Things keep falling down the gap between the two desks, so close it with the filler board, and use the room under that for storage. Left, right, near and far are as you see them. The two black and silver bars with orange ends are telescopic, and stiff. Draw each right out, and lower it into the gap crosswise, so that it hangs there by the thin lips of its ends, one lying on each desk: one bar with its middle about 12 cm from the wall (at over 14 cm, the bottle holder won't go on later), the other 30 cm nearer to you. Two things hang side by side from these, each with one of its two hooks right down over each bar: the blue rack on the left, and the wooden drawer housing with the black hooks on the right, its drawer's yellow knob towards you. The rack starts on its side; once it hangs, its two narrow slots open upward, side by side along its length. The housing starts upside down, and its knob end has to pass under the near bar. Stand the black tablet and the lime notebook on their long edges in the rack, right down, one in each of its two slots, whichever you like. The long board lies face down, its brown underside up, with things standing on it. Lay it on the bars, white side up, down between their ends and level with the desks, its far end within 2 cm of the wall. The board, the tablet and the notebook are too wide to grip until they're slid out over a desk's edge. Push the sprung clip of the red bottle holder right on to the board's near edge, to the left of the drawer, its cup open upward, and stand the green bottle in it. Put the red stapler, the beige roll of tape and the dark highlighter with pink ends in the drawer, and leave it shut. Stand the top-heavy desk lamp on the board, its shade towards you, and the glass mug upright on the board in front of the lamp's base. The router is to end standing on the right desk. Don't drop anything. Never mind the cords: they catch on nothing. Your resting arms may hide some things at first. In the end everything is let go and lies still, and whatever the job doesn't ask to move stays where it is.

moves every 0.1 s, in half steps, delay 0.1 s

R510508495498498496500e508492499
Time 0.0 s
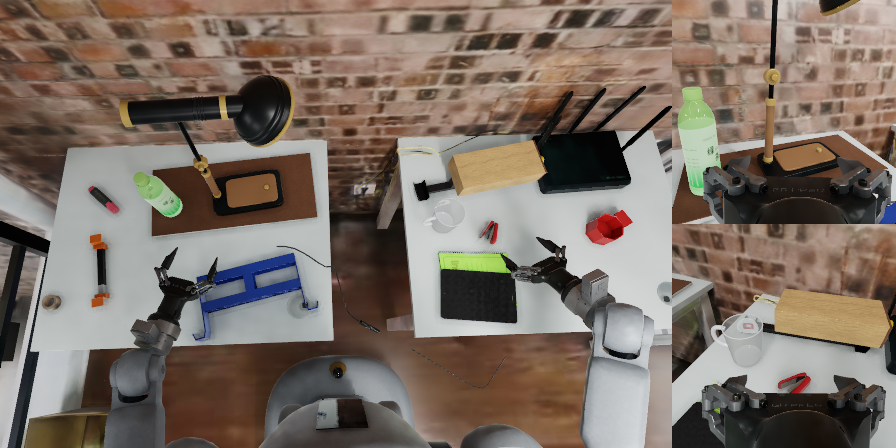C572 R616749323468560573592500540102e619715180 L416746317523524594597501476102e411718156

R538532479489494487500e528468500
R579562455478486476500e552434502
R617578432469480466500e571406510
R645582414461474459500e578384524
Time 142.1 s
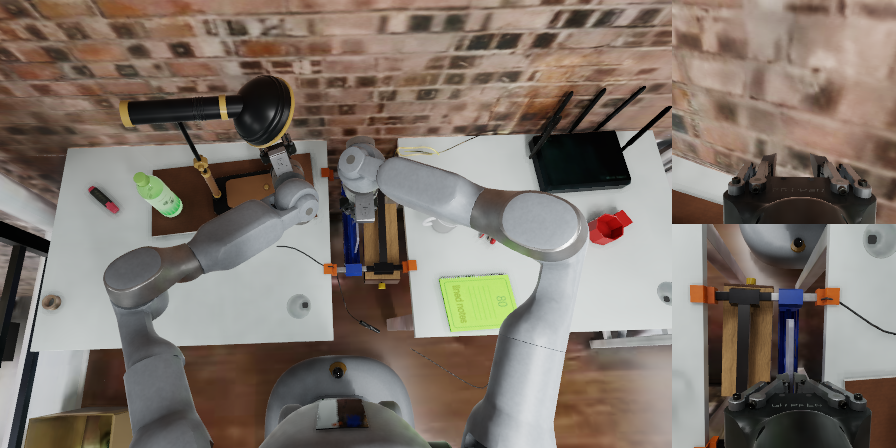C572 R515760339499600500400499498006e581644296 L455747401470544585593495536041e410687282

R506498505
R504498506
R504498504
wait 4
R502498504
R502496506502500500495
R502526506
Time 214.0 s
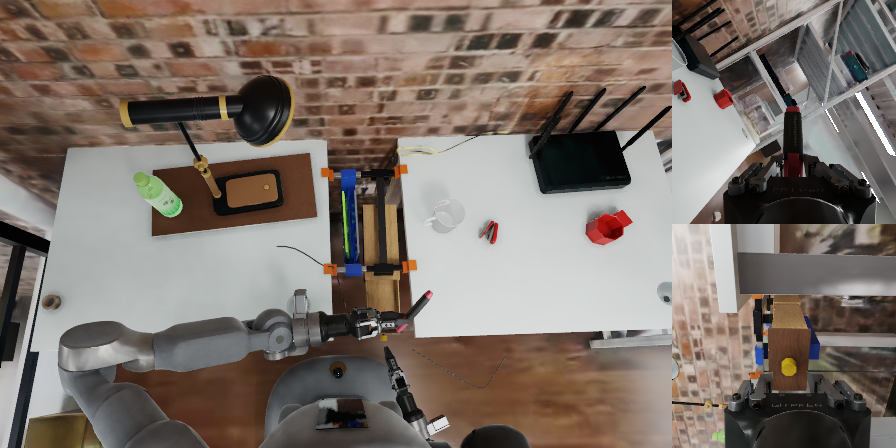C572 R539808262467499594499600501041e568726155 L542733273599494510500414449024e384701251

R527394516522476494505
R525392516522476494505
R523394514521476492505
R523394514521476492500e552470492
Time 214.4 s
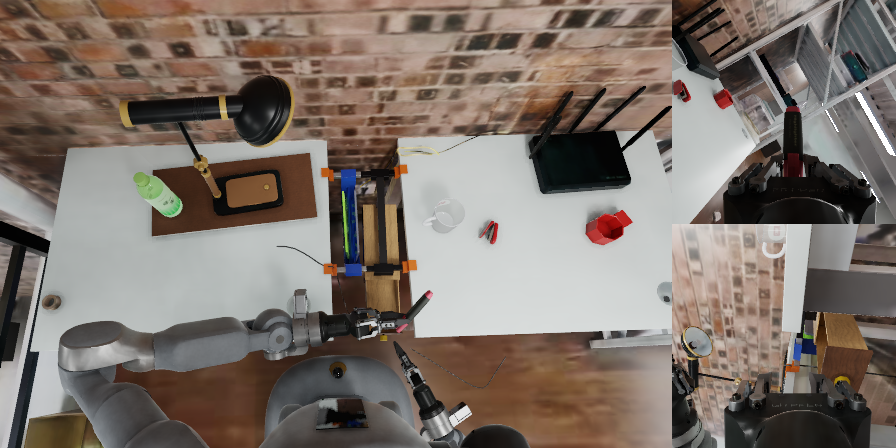C572 R544788265452489587502599514046e581720152 L542733273599494510500414449024e384701251

R523394514522476494500e548472496
R527392516522478494500
R525394514519476492500
R523394512519476492500
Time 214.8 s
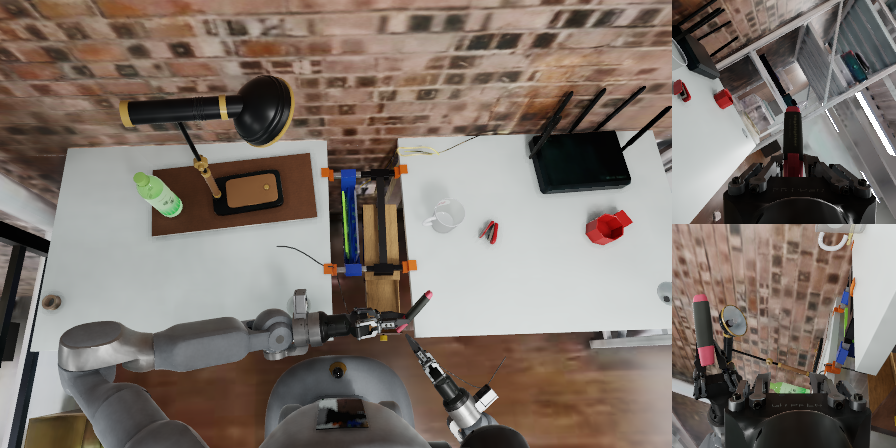C572 R549767268437480575503596529047e592714152 L542733273599494510500414450024e384701251

R523394512521476492500
R523396512522476494500
R523396514522476494500
R523396514521476492500
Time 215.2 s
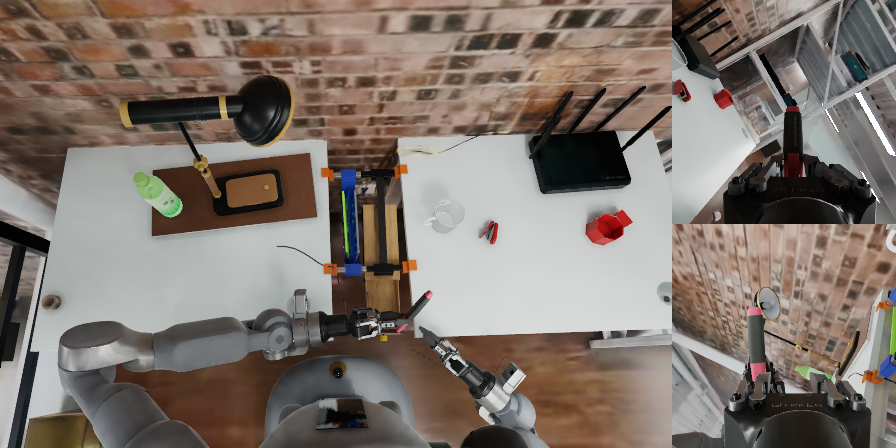C572 R553746270424473559501591542047e606708156 L542733273599494510500414450024e384701251

R513436509512486495500e548474524
R504478502e523486510
R498502496
hold
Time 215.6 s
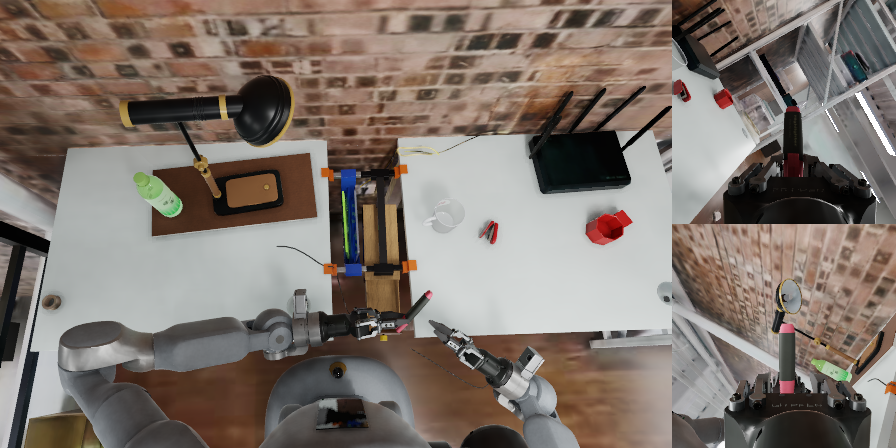C572 R556735272419471551500587549047e613704160 L542733273599494510500414450024e384701251

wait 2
R500498498500504500500
R502494498502508500500
R485488511500506500500
R468486523
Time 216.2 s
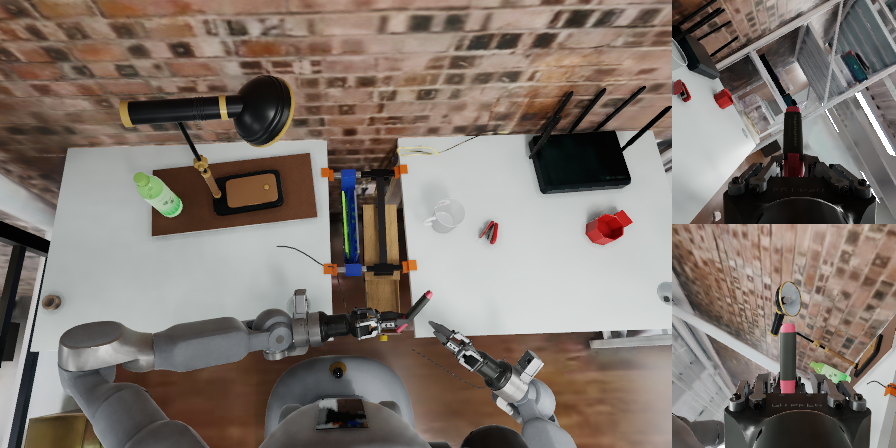C572 R555735272420472553501587549047e612704158 L542733273599494510500414450024e384701251

R464480523e505508510
R471484518e507506511
R477488514
R481490512
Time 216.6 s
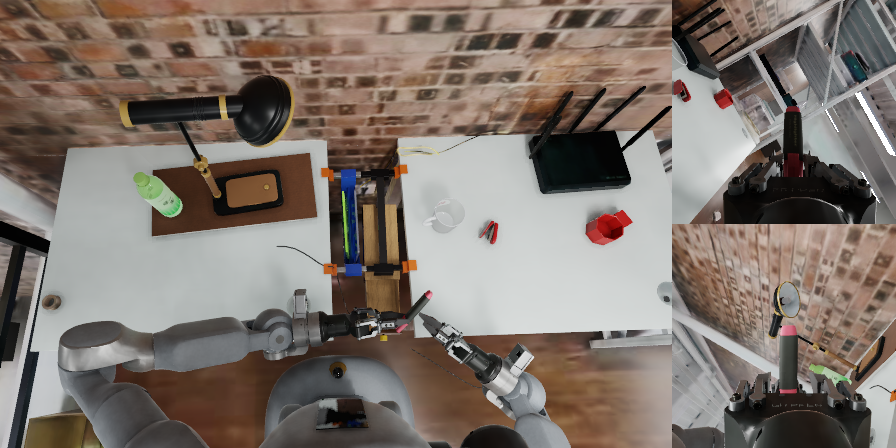C572 R549732276421472554502588548047e612705159 L542733273599494510500414450024e384701251

R485492509
R487494509
R487494509
R487492509
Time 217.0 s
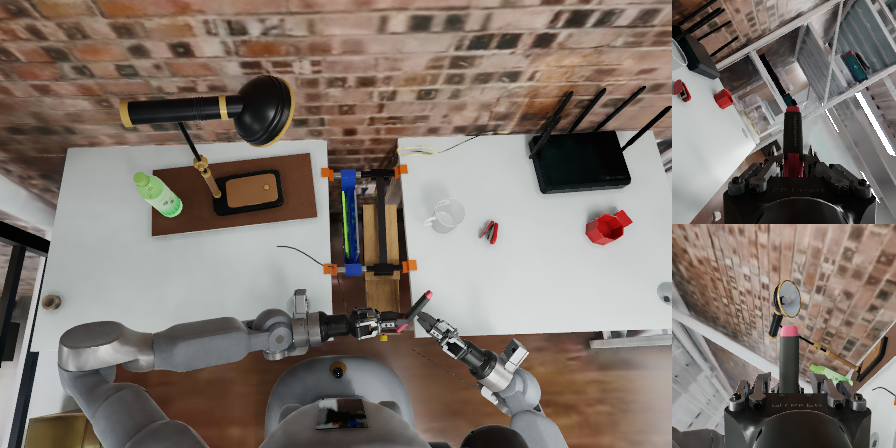C572 R546731278421472554502587548047e612706160 L542733273599494510500414450024e384701251

R489494509
R493494507
R496496502502500502460
R498498500502500502460
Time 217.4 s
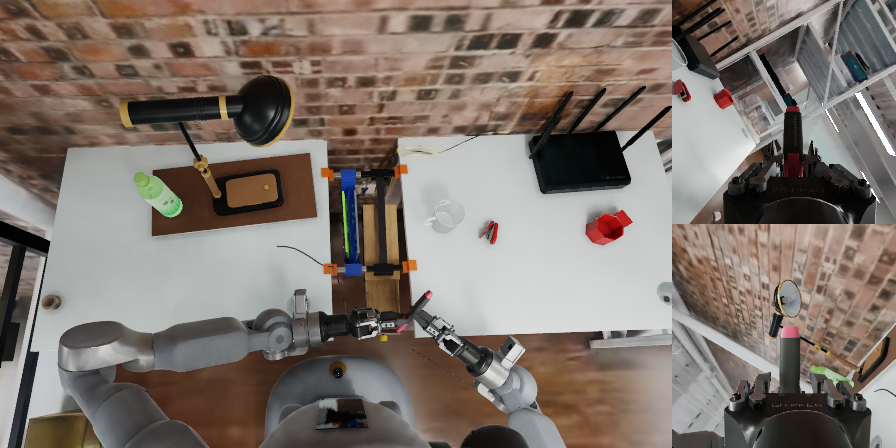C572 R544730279421471554501587549036e612707160 L542733273599494510500414450024e384701251

R500500500500500500464
R500500500500500500476e506494502
R500500500500500500476
R500500500500500500476
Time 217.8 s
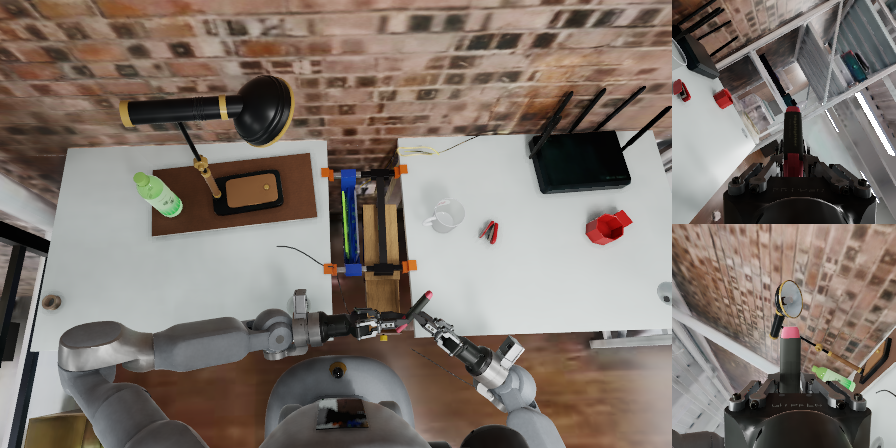C572 R544730279421471554501587549025e612707161 L542733273599494510499414450024e384701251

hold
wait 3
L500500500500500500514
L500500500500500500509
L500500500500500500507
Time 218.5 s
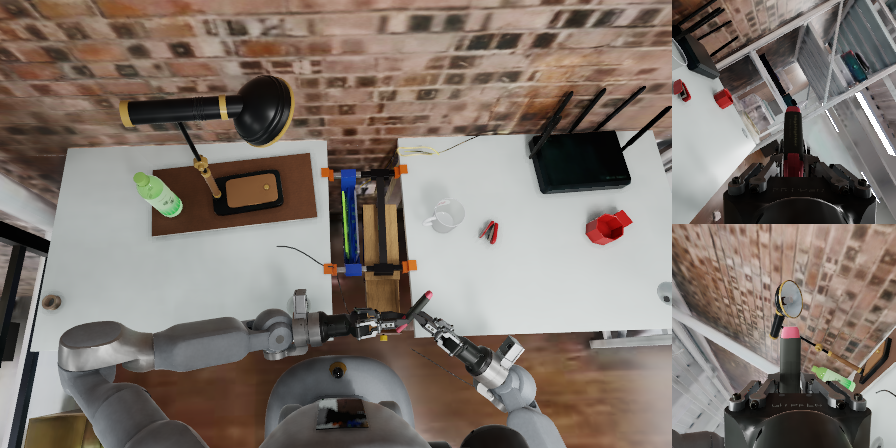C572 R544730279421471554501587549025e612707161 L542733273599494510500414450032e384700251

hold
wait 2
L474500496
L451502494
L447506492
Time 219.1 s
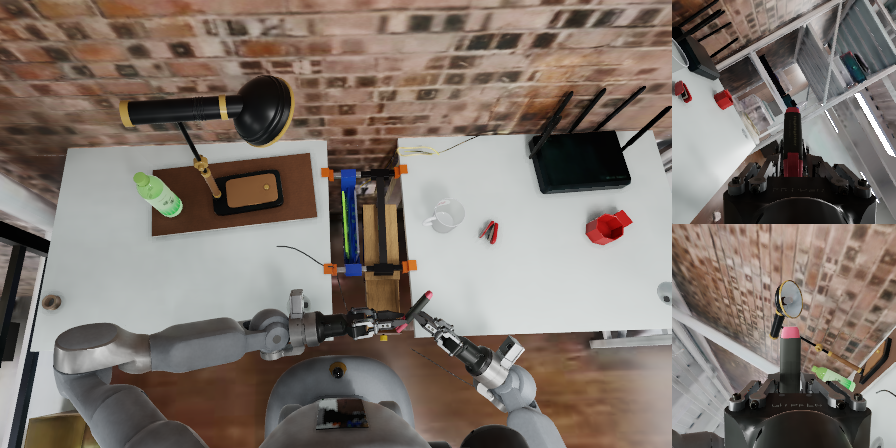C572 R544730279421471554501587549025e612707161 L538734273599494510500414449032e383699250

L473500492
L479500494
L477498492
L475502494
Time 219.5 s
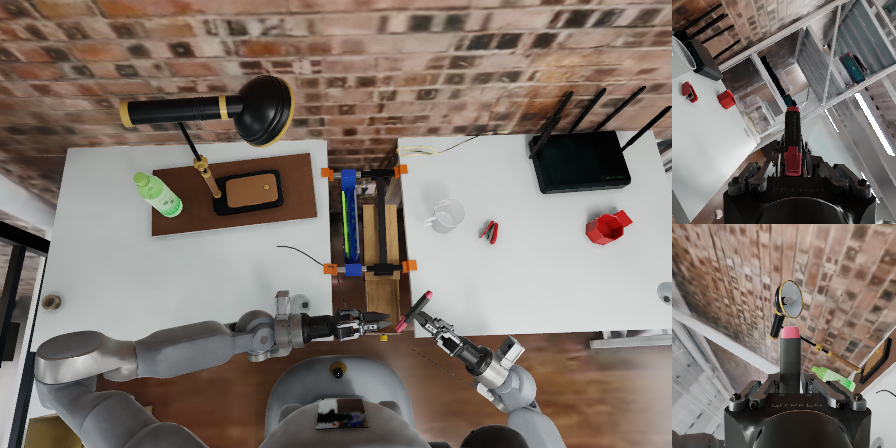C572 R544730279421471554501587549025e612707161 L531734273599494510500414449032e378696246

L481500493
L483500493
L485500493
L487500493
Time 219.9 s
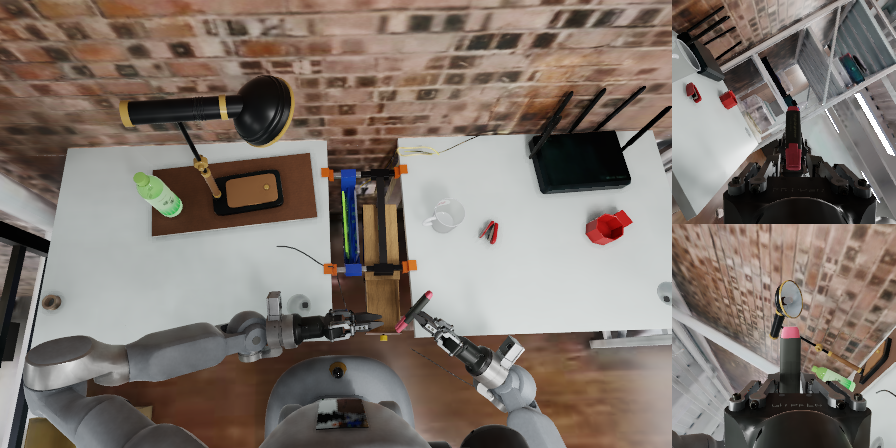C572 R544730279421471554501587549025e612707161 L527734272599494510500414449032e376693243

L487500493
L488500495
L494500497
hold
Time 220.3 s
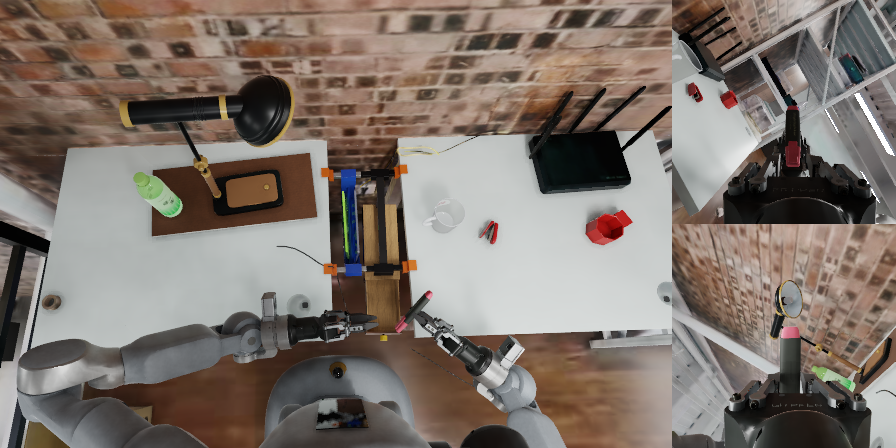C572 R544730279421471554501587549025e612707161 L525735272599494510500414450032e375692242

L502500496
L502500496
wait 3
R500504496500498496490e504494500
R499514490501494484490e518482505
R498528480503486468490e537466513
R502540470508478455490e556450524
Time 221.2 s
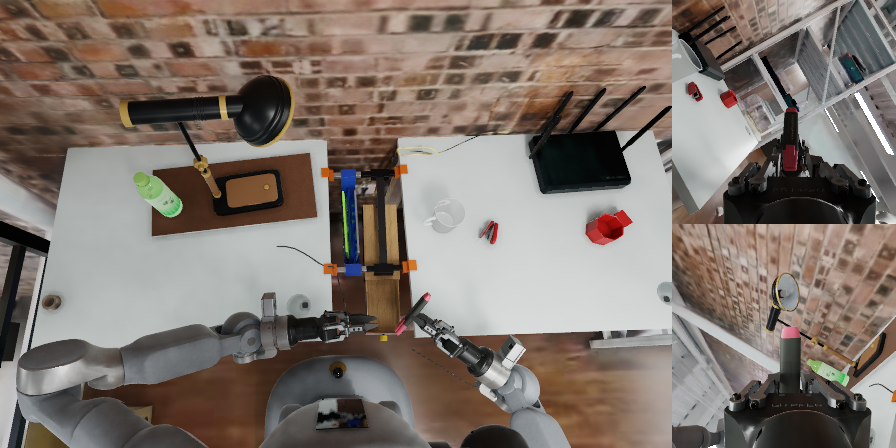C572 R544732278417477551507587549025e615704162 L525735272599494510500414450032e375692242

R509552461511470443490e569436536
R517562457513462435490e576422550
R526566456518454428490e580414566
R539570459522446424490e579408584
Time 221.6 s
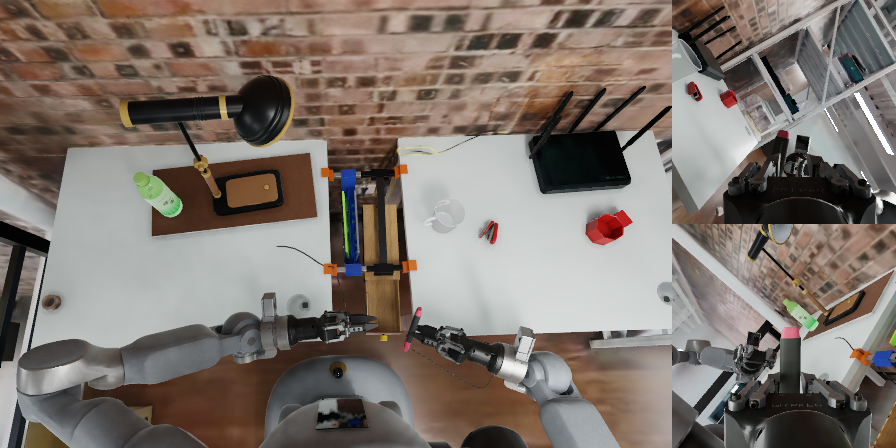C572 R545744269405513528529574561025e629690170 L525735272599494510500414450032e375692242

R548566468528440425490e572406600
R551560480532432429490e562408617
R550552496537426433490e549414632
R540540517541424440490e534424644
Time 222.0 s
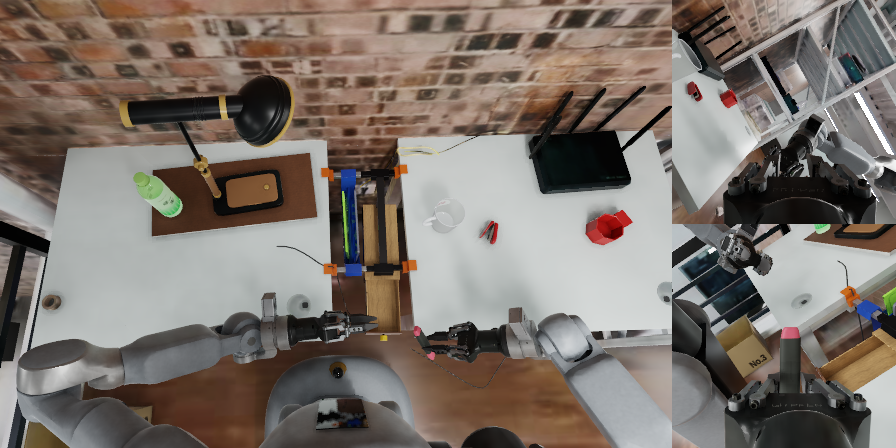C572 R554759263421561496527541587025e642672191 L525735272599494510500414450032e375692242

R519530533542422450490e518438647
R495520543543422460490e504454650
R470512549542424471490e490470643
R452504552540428479490e479480634
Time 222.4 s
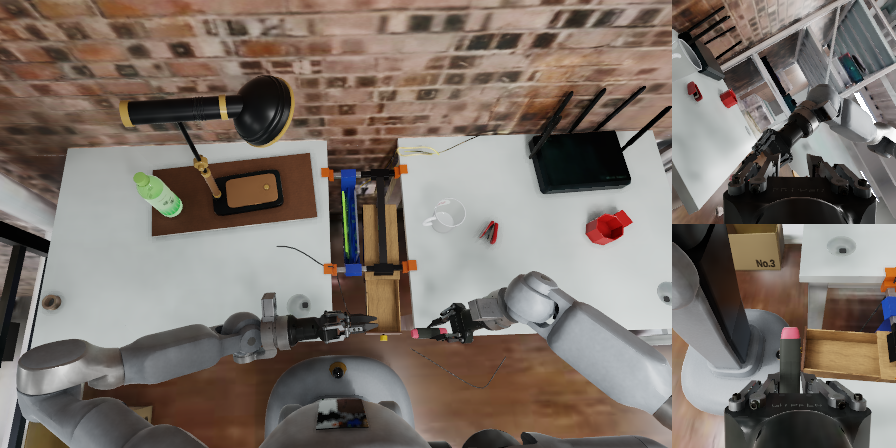C572 R557767270457589485476505597025e645660223 L525735271599494510500414450032e375692242

R432498548537434489490e472492623
R425496536532442495490e468500603
R428494526526454498490e471504583
R441494517518466501490e475506560
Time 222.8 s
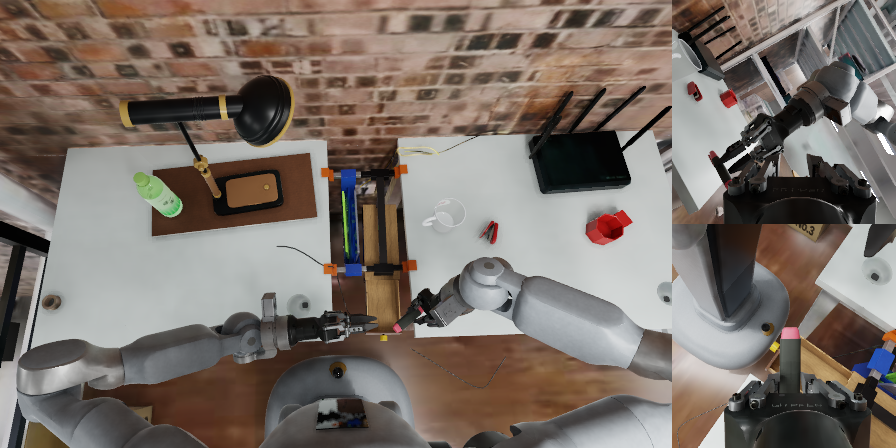C572 R545767277467594490441488580025e641658243 L525735271599494510500414450032e375692242

R463494509510480501490e485504535
R486496505504494500490e493502513
R496498504
R500500504
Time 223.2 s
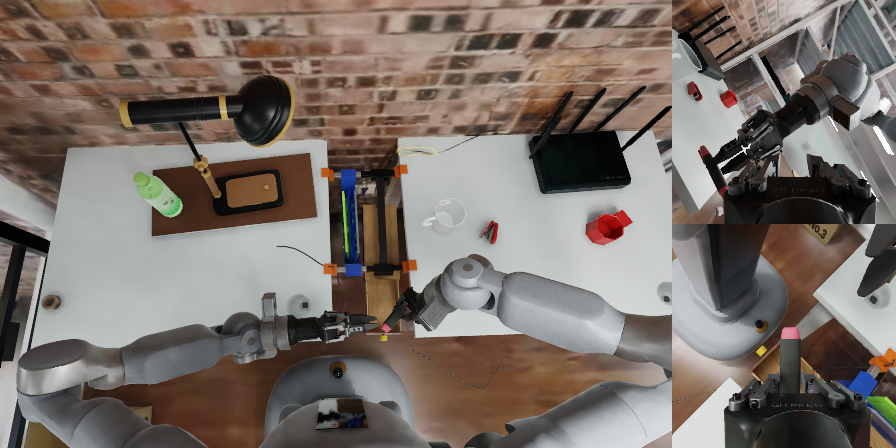C572 R538766278468595492432483572025e638659250 L525735271599494510500414450032e375692242

hold
R500500504
R500498504
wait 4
R502508502502494498490e497502508
R502528506505480492490e483506534
R500552506509462485490e463514565
